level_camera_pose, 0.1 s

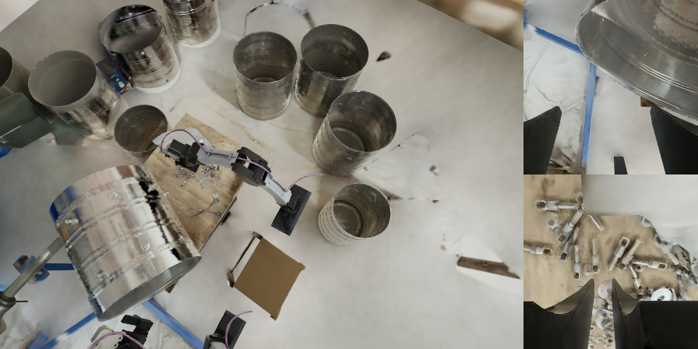R -318 1275 444, -40 91 15, 35 0 94, 17. L -425 1019 -188, -72 56 41, 49 0 87, 87. Camera 1324, 0 95 30, 100 0 0
R421819361460591515535500594017 L394755203428556541549500587087

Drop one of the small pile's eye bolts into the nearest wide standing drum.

R418817361458589516536500593017
